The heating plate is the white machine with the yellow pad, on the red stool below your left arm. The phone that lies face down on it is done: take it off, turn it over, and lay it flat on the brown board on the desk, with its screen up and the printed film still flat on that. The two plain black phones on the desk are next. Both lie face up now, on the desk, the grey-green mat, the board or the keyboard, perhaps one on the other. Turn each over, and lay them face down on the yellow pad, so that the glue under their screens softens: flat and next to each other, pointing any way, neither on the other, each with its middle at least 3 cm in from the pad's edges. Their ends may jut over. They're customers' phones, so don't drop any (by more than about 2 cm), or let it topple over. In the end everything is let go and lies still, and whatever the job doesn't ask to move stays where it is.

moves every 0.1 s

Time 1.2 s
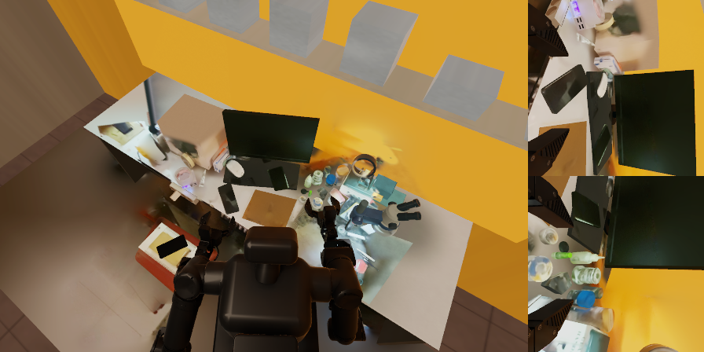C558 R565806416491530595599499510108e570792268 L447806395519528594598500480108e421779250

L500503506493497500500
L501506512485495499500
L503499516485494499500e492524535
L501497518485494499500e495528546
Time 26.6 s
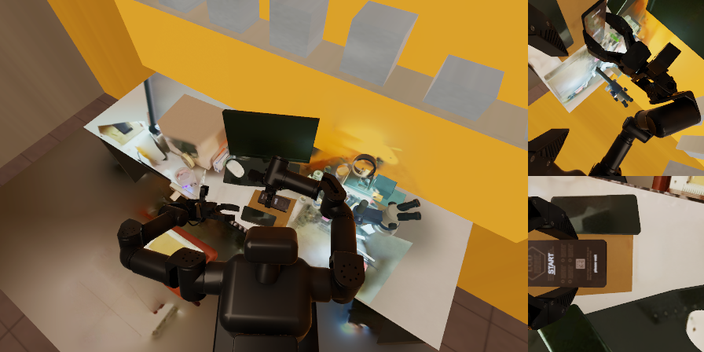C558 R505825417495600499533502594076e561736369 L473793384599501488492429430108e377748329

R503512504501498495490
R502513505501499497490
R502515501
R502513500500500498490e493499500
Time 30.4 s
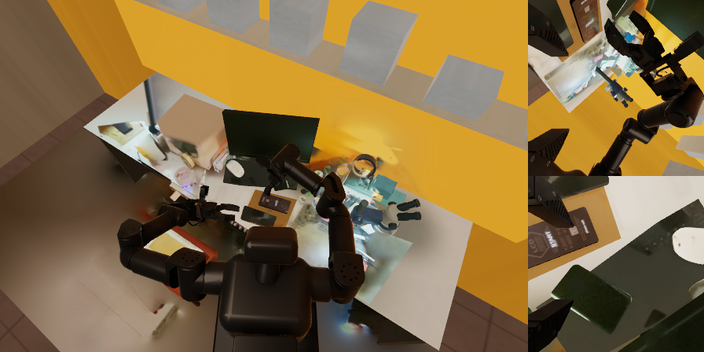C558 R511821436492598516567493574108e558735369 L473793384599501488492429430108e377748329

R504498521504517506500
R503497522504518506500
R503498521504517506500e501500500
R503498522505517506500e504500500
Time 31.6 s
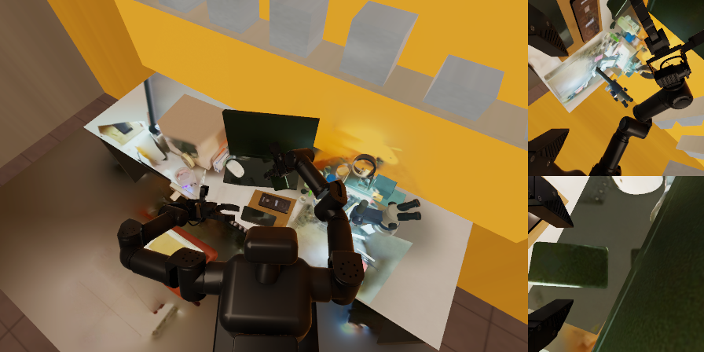C558 R515819453491594534594497533108e559740368 L473793384599501488492429430108e377748329

R501498507501505502500e502497501
R502497508501505502500e501496501
R506497510502505500500
R503497506502504500500
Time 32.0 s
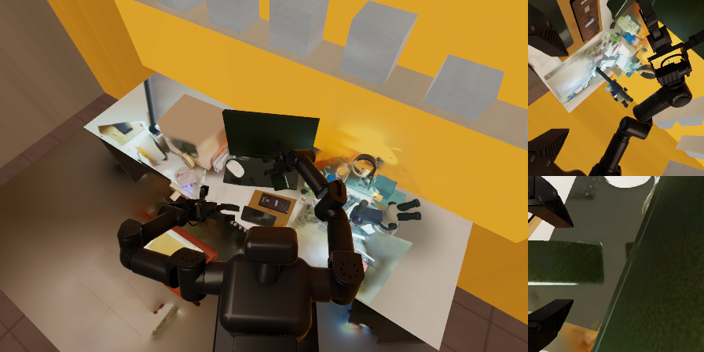C558 R516819456491593536596499527108e559739368 L473793384599501488492429430108e377748329

R500498502
R498499500
R499498501
R500498501
R500498501
R499498501
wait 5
R500509500
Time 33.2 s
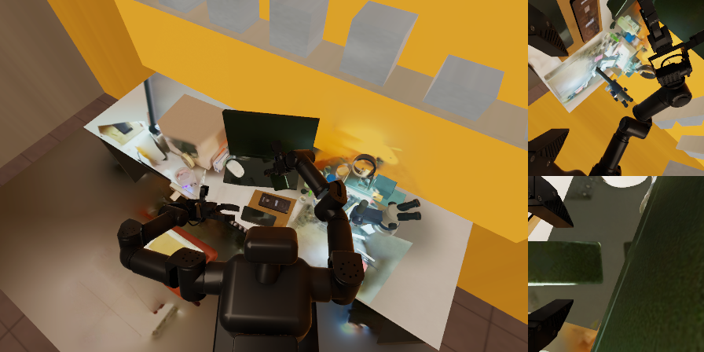C558 R515819457491593537597499526108e558740368 L473793384599501488492429430108e377748329

R500517501
R500519499
R500517498
R500514499
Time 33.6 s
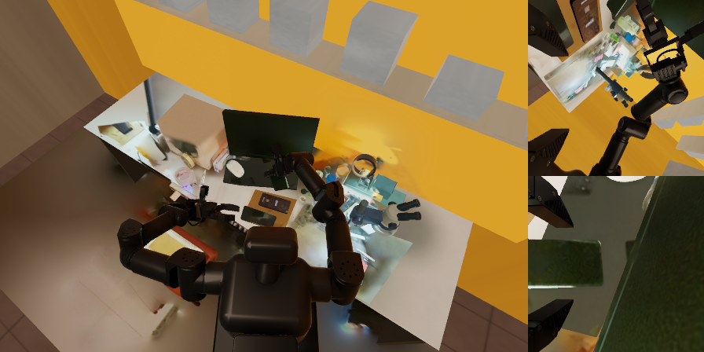C558 R515825457491592537597499526108e556741367 L473793384599501488492429430108e377748329

R501513498
R501511498
R500508499
R500508499
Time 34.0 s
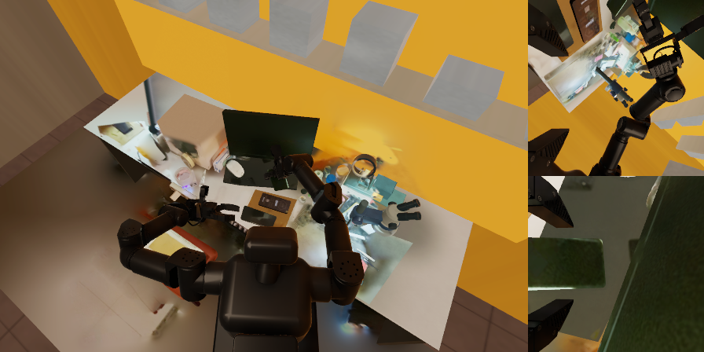C558 R515828457491593537597499526108e555742367 L473793384599501488492429430108e377748329

R500508499
R501509499
R501509498
R501506498
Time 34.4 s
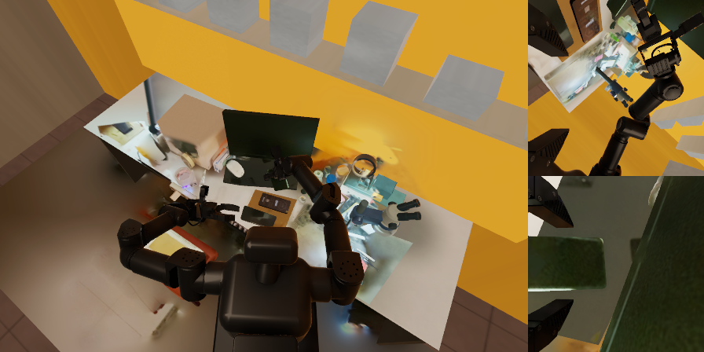C558 R515830457491593537597499526108e554743367 L473793384599501488492429430108e377748329

R500504499
R500503499
R501502499
hold
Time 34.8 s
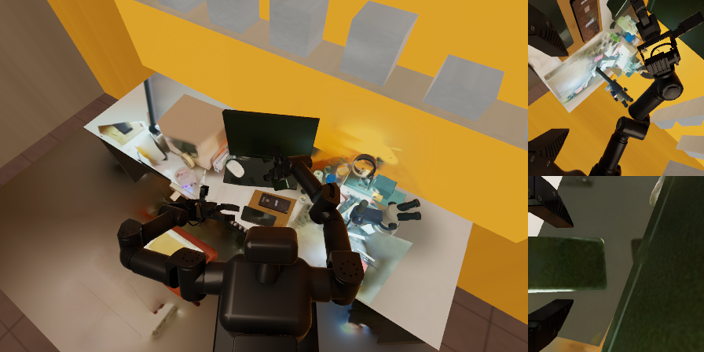C558 R515831457491593537597499526108e554743367 L473793384599501488492429430108e377748329

hold
hold
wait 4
R500501500500500501460
R500501500500500501460
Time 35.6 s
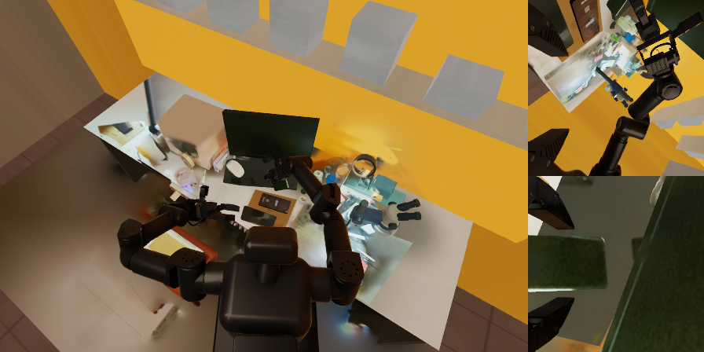C558 R515831457491593537597499526096e554743367 L473793384599501488492429430108e377748329

R500501500500500500465
R499501500500499500480
R499502499500499500483
R500502499500500500483
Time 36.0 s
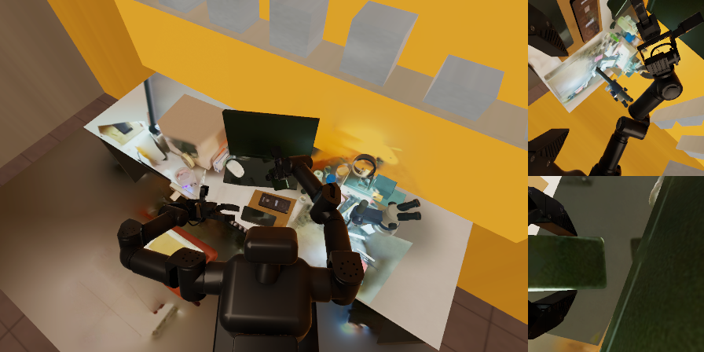C558 R515831458491592537597499526087e554743367 L473793384599501488492429430108e377748329

R500502498499500500483
R500502498
R500502499
R500502499
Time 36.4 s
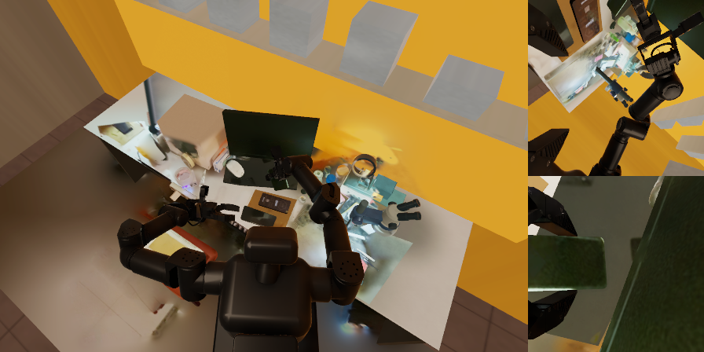C558 R515831458491593537597499526087e553742367 L473793384599501488492429430108e377748329

R500502498
R500502498
R500502498
R500502498
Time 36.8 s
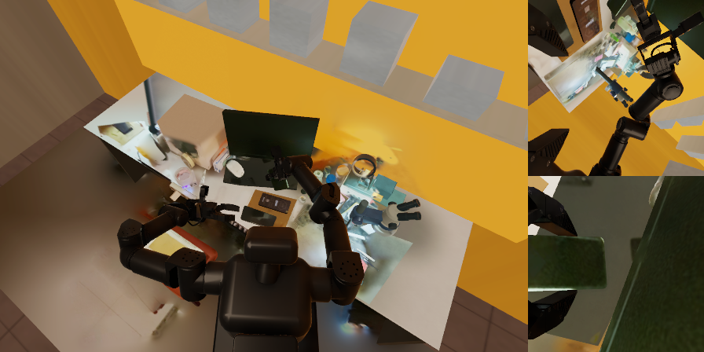C558 R515831458491592537597499526087e554742367 L473793384599501488492429430108e377748329

R500502498
R500492499
R500483499
R500484502
R499487506
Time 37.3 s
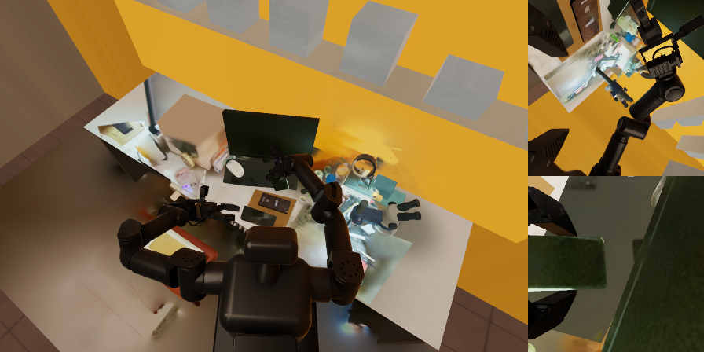C558 R515828456491593535596499526087e555742367 L473793384599501488492429430108e377748329

R499492505
R499493505
R499494505
R499493505
